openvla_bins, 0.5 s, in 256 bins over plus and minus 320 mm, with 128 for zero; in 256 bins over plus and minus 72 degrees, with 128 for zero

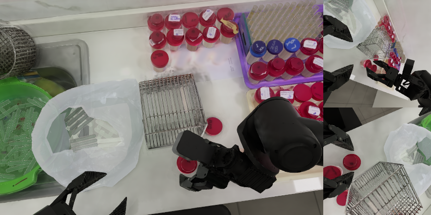R 66 146 753, -37 13 92, 41 -87 29, 64. L -102 177 651, 62 -38 68, 68 69 -23, 68. Camera 829, 0 -32 -95

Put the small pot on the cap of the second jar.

130 129 128 128 128 128 72 128 128 128 128 128 128 182
